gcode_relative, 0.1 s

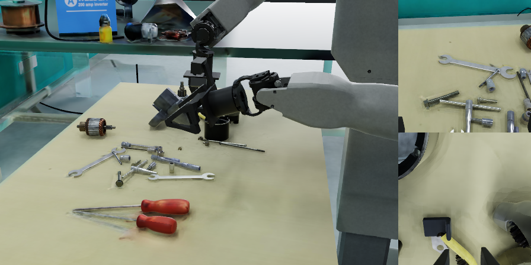R 493 -113 69, 2 4 -100, 99 15 3, 23. L 450 239 167, 94 -3 -35, -2 -100 2, 89. Camera 134 1175 536, 25 -89 -39, -96 -27 0

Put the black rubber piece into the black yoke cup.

T1 G91 G1 X-1.1 Y1.0 Z-3.6 A-0.2 B0.2 C-0.1 S22.8
